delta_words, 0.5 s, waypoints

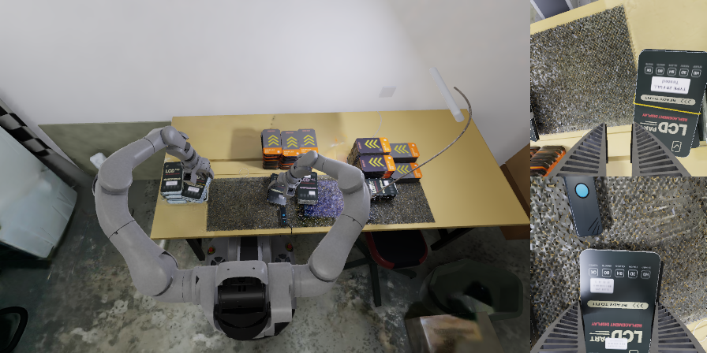R 89 1346 750, -27 95 17, -95 -29 9, 96. L -258 1188 730, 18 97 18, -97 15 18, 32. Camera 1379, 1 85 53, 100 -1 0

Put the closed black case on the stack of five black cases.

R right 0 tipaway 0 close 7 L right 145 down 67 near 34 tipaway 4 ccw 10 tipright 34 close 1
